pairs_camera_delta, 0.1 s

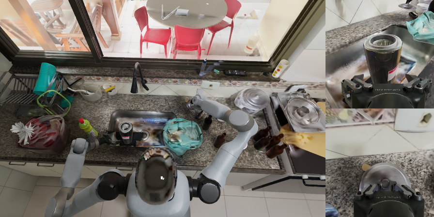R 269 -46 1421, 10 1 100, 99 13 -10, 21. L -334 207 1313, 64 -12 76, 66 60 -46, 101. Camera 1287, -1 -53 -85

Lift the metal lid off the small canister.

R: position x=-30 y=+5 z=+9 rotation rx=-0.1 ry=-0.9 rz=-0.9 grip=-17 | L: position x=+0 y=+0 z=+0 grip=+1
